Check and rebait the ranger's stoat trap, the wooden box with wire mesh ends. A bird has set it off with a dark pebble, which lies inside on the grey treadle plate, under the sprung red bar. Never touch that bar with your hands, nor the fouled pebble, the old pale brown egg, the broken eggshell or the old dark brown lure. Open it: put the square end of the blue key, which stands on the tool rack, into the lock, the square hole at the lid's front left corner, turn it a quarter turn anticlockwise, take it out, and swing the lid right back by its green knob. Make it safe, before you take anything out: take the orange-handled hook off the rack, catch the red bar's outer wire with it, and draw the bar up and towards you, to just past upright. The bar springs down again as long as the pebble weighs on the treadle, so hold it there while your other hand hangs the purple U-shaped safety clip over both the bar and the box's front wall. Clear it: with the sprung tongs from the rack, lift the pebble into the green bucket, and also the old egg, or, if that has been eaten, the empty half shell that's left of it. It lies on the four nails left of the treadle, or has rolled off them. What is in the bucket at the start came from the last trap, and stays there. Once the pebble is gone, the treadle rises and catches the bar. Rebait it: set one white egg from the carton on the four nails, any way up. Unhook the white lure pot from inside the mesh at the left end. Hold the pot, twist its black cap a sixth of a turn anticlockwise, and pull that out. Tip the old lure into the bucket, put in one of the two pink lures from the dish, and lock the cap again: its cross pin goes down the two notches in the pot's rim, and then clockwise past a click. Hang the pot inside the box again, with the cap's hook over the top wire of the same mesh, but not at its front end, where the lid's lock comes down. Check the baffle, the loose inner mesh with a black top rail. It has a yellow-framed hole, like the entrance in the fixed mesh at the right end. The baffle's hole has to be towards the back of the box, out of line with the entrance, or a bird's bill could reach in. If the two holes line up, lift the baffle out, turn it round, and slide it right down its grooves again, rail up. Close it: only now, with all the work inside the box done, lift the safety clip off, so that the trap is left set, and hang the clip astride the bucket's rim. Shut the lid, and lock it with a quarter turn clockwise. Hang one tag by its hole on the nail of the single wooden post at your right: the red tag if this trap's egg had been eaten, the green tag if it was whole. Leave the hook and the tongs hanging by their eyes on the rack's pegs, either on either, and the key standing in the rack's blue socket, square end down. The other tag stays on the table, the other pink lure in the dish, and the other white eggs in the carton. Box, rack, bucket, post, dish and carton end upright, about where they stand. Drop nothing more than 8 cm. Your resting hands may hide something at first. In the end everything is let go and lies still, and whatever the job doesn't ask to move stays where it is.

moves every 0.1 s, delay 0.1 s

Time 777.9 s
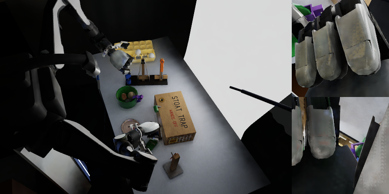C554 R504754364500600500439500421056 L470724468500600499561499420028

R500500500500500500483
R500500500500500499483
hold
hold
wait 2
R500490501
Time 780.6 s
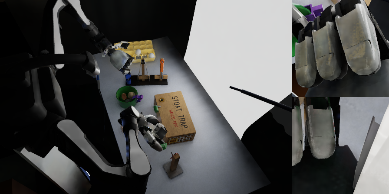C554 R516726351534554423477425438056 L470724468500600499561499420028

R517493507489494497490
R515496504491496498490
R510500498495498499490
R507502495
R505502493499500500490
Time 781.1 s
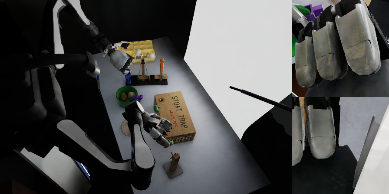C554 R522725353541543420479419446056 L470724468500600499561499420028

R505502491
R504502491
R504503491499500500490
R504501493
R502500495
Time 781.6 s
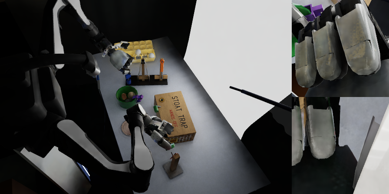C554 R524726350541542419479418447056 L470724468500600499561499420028

R501499497
hold
hold
hold
hold
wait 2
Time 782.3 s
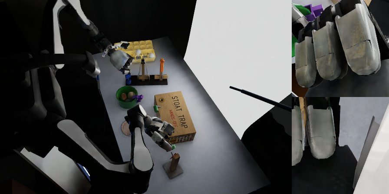C554 R524726349541542419479418447056 L470724468500600499561499420028

hold
R501501498
R502502495
R502502495
R503502494
R503503494
R502502495
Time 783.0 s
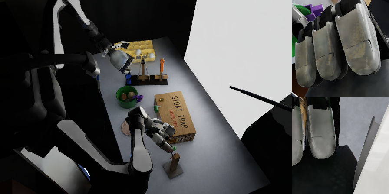C554 R525727348541542419479418447056 L470724468500600499561499420028

R502503494
R503503492
R502503492
R503502491
R505502492
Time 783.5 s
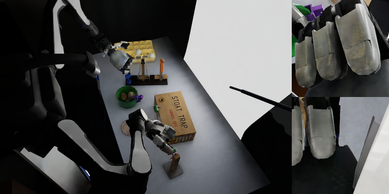C554 R525728346541543420480418446056 L470724468500600499561499420028

R504501493
R503500495
R502499497
R501499498
R501499498
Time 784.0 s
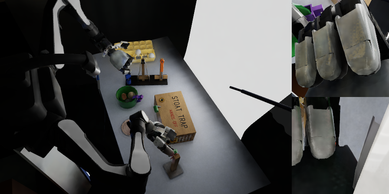C554 R526729344541543420480418446056 L470724468500600499561499420028

R501499498
R501499498
R501499498
R501499498
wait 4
R500500502
R499500505
R499501505
R499501504
R500500503500500500522
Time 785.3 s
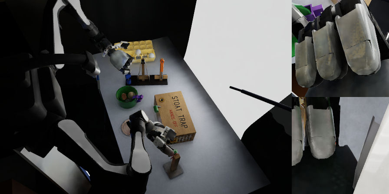C554 R526729344541542419479418447056 L470724468500600499561499420028

R500500503501500500522
R500500503501499500516
R499501503501499501511
R498501502501500501508
R498502503501500500506
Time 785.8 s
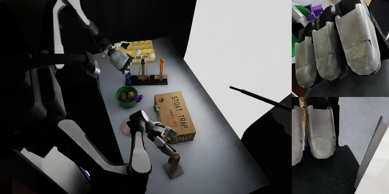C554 R527728344541541419478418448068 L470724468500600499561499420028

R498502503501500501505
R498502503501499501505
R498502503501499501505
R493496513501499501505
R489493521
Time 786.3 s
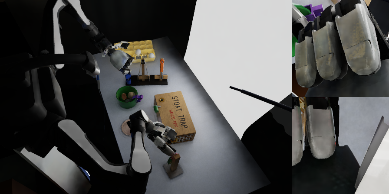C554 R527728344541540418478418448069 L470724468500600499561499420028

R488492526
R491495522
R491497519
R492497516
R493496515
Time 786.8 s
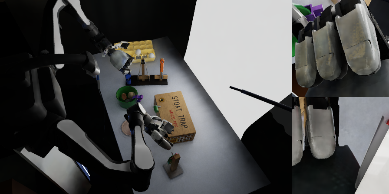C554 R523724351541540418477417448069 L470724468500600499561499420028

R493497515
R494497513
R494498512
R495498512
R495498512
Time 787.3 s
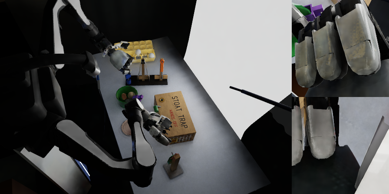C554 R522723354541540418478418448069 L470724468500600499561499420028

R495499510
R497501507
R498502504
R498502503
R498501503
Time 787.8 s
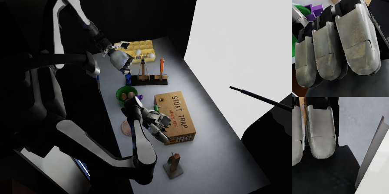C554 R521722356541541419479418447069 L470724468500600499561499420028

R498501503
R498502503
R498502504
R498502503
R498501503
R498501503
R498502504
R498502504
R498501503
R498501503
R498501503
R498502503
R498502503
R498501503
R498501502
R498501502
R499501502
R499501502
R499501502
R499501502
R499501502
R493492500
R487483496
R484477495
R485475493
R492483496
R497492499
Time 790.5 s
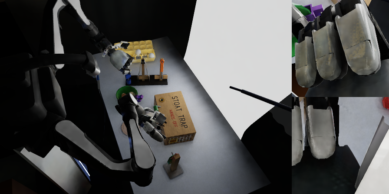C554 R515715355541542419480418447069 L470724468500600499561499420028

R500498500
hold
hold
hold
hold
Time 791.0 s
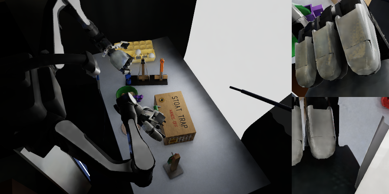C554 R514714355542542419479418447069 L470724468500600499561499420028

hold
hold
hold
hold
hold
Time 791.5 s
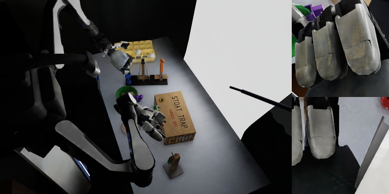C554 R514714355542542419479418447069 L470724468500600499561499420028

hold
hold
hold
hold
hold
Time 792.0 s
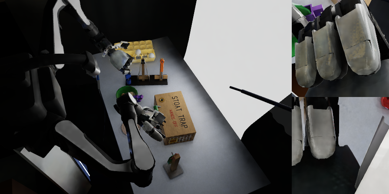C554 R514714355542542419479418447069 L470724468500600499561499420028

done
